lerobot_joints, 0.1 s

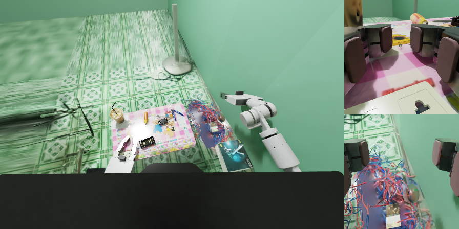R joints 109 -88 71 80 -9 -53 -157, 715 -426 141, 74 0 -68, -2 -100 -1, 101. L joints -63 -93 121 -44 -19 -69 23, 425 282 20, 98 -17 -10, -17 -98 -3, 35. Torso joints 11. Base. Camera 64 -1 958, 51 0 -86, -1 -100 0
{"right_j1.pos": 109.3, "right_j2.pos": -87.9, "right_j3.pos": 70.8, "right_j4.pos": 80.4, "right_j5.pos": -8.8, "right_j6.pos": -53.4, "right_j7.pos": -157.5, "right_grip.pos": 100, "left_j1.pos": -62.6, "left_j2.pos": -93.3, "left_j3.pos": 121.4, "left_j4.pos": -43.7, "left_j5.pos": -19.2, "left_j6.pos": -69.2, "left_j7.pos": 22.7, "left_grip.pos": 34, "t1.pos": 10.9, "forward.pos": 0.0, "left.pos": 0.0, "turn_left.pos": 0.0}

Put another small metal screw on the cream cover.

{"right_j1.pos": 109.3, "right_j2.pos": -87.9, "right_j3.pos": 70.8, "right_j4.pos": 80.4, "right_j5.pos": -8.8, "right_j6.pos": -53.4, "right_j7.pos": -157.5, "right_grip.pos": 100, "left_j1.pos": -62.7, "left_j2.pos": -93.3, "left_j3.pos": 121.3, "left_j4.pos": -42.9, "left_j5.pos": -18.9, "left_j6.pos": -69.8, "left_j7.pos": 22.3, "left_grip.pos": 35, "t1.pos": 10.9, "forward.pos": 0.0, "left.pos": 0.0, "turn_left.pos": 0.0}
